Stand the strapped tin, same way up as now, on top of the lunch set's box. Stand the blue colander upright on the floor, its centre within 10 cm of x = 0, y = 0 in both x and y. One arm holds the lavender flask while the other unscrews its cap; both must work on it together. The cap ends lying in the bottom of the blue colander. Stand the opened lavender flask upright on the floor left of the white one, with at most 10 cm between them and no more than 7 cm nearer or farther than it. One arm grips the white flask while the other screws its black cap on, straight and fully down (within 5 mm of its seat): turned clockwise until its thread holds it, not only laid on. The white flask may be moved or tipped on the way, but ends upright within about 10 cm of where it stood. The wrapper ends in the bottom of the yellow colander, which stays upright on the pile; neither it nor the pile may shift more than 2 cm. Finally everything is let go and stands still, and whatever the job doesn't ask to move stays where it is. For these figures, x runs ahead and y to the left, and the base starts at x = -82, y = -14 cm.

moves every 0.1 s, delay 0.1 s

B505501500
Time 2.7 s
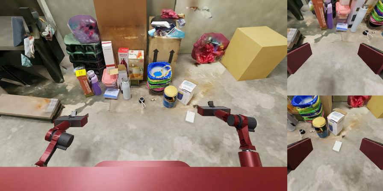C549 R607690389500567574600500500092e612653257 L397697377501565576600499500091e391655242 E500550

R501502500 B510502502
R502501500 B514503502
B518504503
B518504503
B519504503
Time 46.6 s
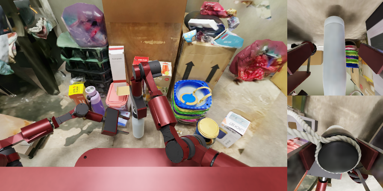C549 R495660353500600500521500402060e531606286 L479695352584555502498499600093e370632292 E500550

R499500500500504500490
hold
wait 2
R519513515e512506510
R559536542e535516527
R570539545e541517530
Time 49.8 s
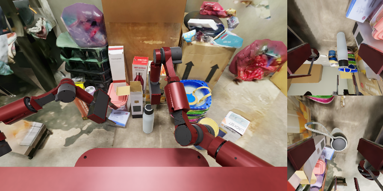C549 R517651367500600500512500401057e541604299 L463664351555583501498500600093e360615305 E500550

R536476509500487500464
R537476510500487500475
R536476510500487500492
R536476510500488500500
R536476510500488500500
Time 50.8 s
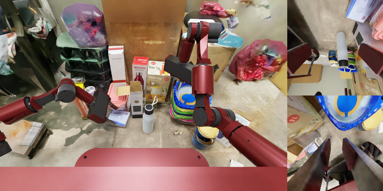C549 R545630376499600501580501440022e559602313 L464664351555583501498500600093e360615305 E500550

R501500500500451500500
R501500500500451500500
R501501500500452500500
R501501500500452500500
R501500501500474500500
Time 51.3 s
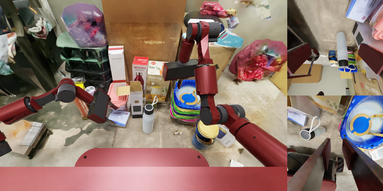C549 R545631375499600500595500532022e566603316 L464664351555583501498500600093e360615305 E500550

R500500500500496500500
hold
hold
R504502502e502500501
R514505508499498501500e506500503
R527510514498495502500e512498505
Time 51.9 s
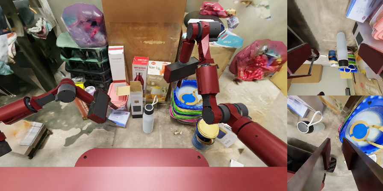C549 R548632376500600499589501547022e570603317 L464664351555583501498500600093e360615305 E500550

R538515518497493503500e518497507
R547520520496491504500e523495509
R552523519495489504500e526494510
R553524516496488505500e528494509
R553525512497487506500e529495508
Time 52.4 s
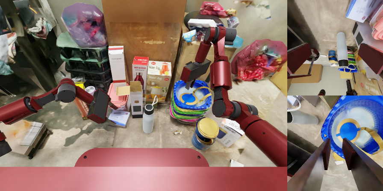C549 R569641385494599492579510561022e579601321 L464664351555583501498500600093e360615305 E500550

R548524508498486506500e528495506
R543522505498487506500e526494506
R535517503499489505500e523494505
R525513502500492504500e518496503
R514508501500496503500e510498502
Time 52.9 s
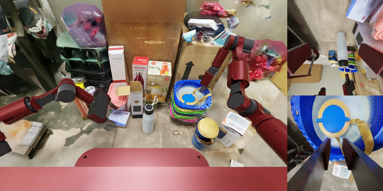C549 R592652389486598486560519578022e592599324 L464664351555583501498500600093e360615305 E500550

R505503500e504498501
hold
hold
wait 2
R499516498e500507497
R498544494500502500500e499521489
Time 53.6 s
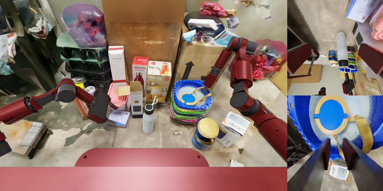C549 R594655389485598486558520579022e594599324 L464664351555583501498500600093e360615305 E500550

R497549492e499524488
R499526494e500512493
R499505498
hold
hold
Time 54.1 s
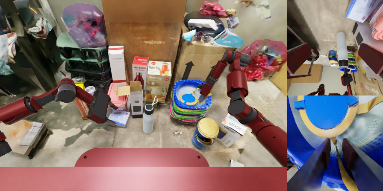C549 R594669387485598486559521578022e594605321 L464664351555583501498500600093e360615305 E500550

hold
hold
R500501500500500500479
R500501500500500500479
hold
hold
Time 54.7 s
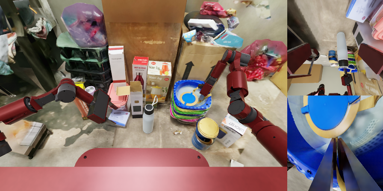C549 R594669387485598486560520578004e594605321 L464664351555583501498500600093e360615305 E500550

hold
R500480500
R500459501
R502453500502500499498
R506453498503500499498
R513456494506501500498
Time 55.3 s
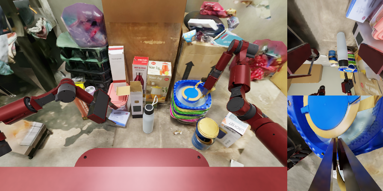C549 R594653387485598488560519578004e592603322 L464664351555583501498500600093e360615305 E500550

R519458490509501499498
R525465487510501499498
R529471483510500499498
R533473481511500499498
R535474482511501499498
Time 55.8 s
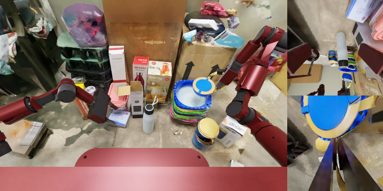C549 R608631379486599507560503580004e594607320 L464664351555583501498500600093e361615305 E500550

R519487489505501499498
R504498497
Re505502499
Re505502499
hold
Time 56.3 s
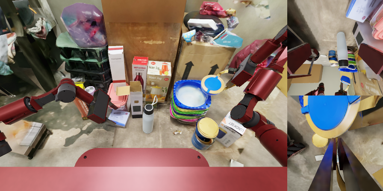C549 R613627377487598512560498580004e598609318 L464664351555583501498500600093e360615305 E500550

hold
hold
hold
R506501500e503500500
R520505497498501501498e506497502
R537509493496503501498e511494503
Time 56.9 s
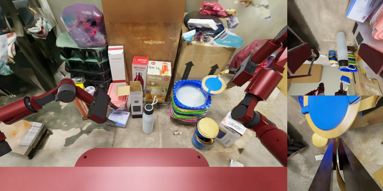C549 R616628376487599511560499580004e600609319 L464664351555583501498500600093e360615305 E500550

R550514487494504502498e516492504
R556519480492503503498e519489504
R557522472491501504498e521488504
R554524466490500506498e522488504
R545524464490498507498e522488503
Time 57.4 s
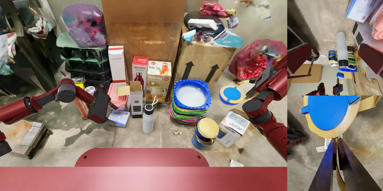C549 R643637365482598497562514577004e608604320 L464664351555583501498500600093e360615305 E500550

R536522464492496507498e521490501
R527519467493496507498e518492501
R518515474494497506498e514493500
R510508485497498504498e509496500
R504502495e503499500
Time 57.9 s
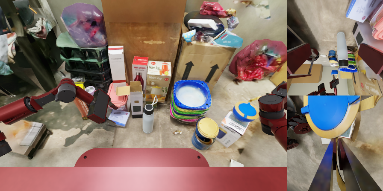C549 R658647349470594482555532578004e617600321 L464664351555583501498500600093e360615305 E500550

hold
hold
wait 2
R500517500e499508496
R500547500e499520490
R500552499e499522488
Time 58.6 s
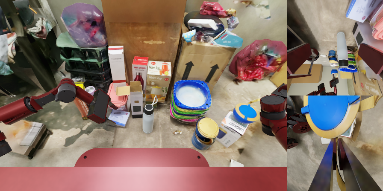C549 R660653348470594482554532578004e618600321 L464664351555583501498500600093e360615305 E500550

R499526498e500512494
R499506500
hold
hold
hold
R500500500500500500522
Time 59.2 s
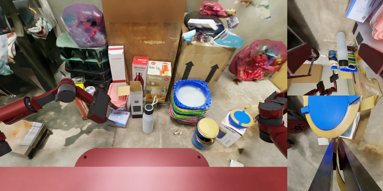C549 R660664348469593482554533578004e618605318 L464664351555583501498500600093e360615305 E500550

R500500500500500500522
R500500500500500500506
hold
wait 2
R505479503
R510457506
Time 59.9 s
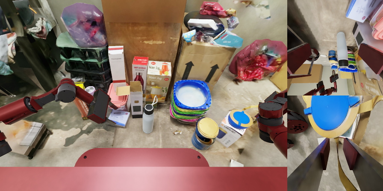C549 R659661349469593482553533578025e619604319 L464664351555583501498500600093e360615305 E500550

R508449504
R503449501e511484505
R501471501e508495501
R502493500
hold
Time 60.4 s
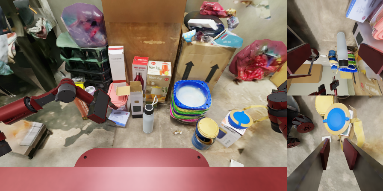C549 R662641350470594482554532578025e623596322 L464664351555583501498500600093e361615305 E500550

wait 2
L497501505501500501500e502499502
L489503520503500505500e505495507
L478505538505500510500e511489515
L468503553506501514500e516484521
L460498560505501517500e520479525
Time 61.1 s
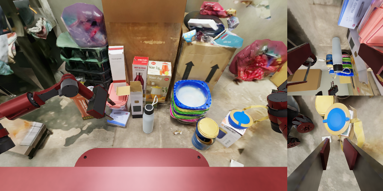C549 R662641350470594482554532578025e623596322 L456666363546589505499495600093e364611309 E500550

L454492560504501518500e522474526
L450485556502502518500e523471526
L451480546500502517500e523469524
L455476536498501515500e522469522
L459475527496501513500e522469519
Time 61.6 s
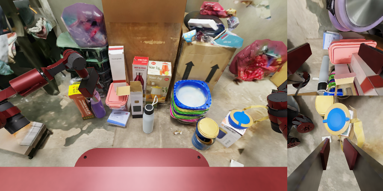C549 R662641350470594482554532578025e623596322 L430660391515599507505492600093e375598322 E500550

L468476517495501511500e519473515
L476481510496501508500e514479511
L488488505498501504500e507488506
L496495502e502496502
hold
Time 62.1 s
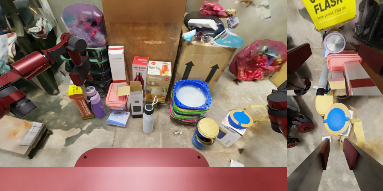C549 R662641350470594482554532578025e623596322 L416651398500600501508499600093e382587328 E500550

hold
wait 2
L501516500e502507498
L502544500e507519495
L502550499e508522494
L501525498e504511497
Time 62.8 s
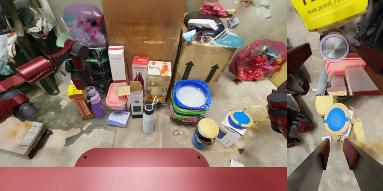C549 R662641350470594482554532578025e623596322 L416662398499600500507500600093e384590327 E500550

L500505499
hold
hold
hold
L500500500500500500460
L500500500500500500460
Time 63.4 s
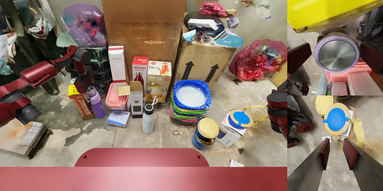C549 R662641350470594482554532578025e623596322 L417666397499600500508500600068e385593326 E500550

L500501500500500500460
L500500500500500500460
L500500500500500500460
L500501500500500500460
L508489484
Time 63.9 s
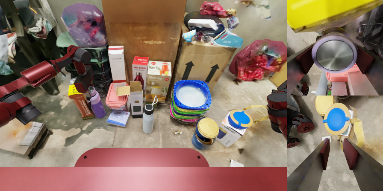C549 R662641350470594482554532578025e623596322 L417666397499600500508500600062e384593326 E500550

L515477469
L513475463
L510474462
L505475460
L502475461e485512490
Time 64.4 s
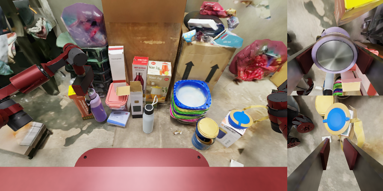C549 R662641350470594482554532578025e623596322 L424652379500600500508500600062e375598322 E500550

L500475461e488511490
L500475460
L499475460
L500475461
L500486478
